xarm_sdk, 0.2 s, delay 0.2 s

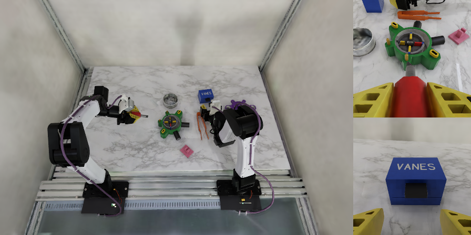R 433 -203 44, 97 16 -21, 16 -99 0, 55. L 312 168 149, 12 -87 -48, -99 -14 1, 30. Camera -171 -4 943, 51 -2 -86, -1 -100 1
right.set_servo_cartesian([433.4, -202.8, 44.1, 178.7, -78.2, 10.5])
right.set_gripper_position(505)
left.set_servo_cartesian([311.9, 167.8, 149.0, 178.5, -61.5, -80.6])
left.set_gripper_position(271)

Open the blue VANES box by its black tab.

right.set_servo_cartesian([436.4, -202.3, 55.1, 180.3, -79.8, 9.0])
right.set_gripper_position(512)
left.set_servo_cartesian([311.9, 167.8, 149.1, 178.5, -61.6, -80.6])
left.set_gripper_position(0)
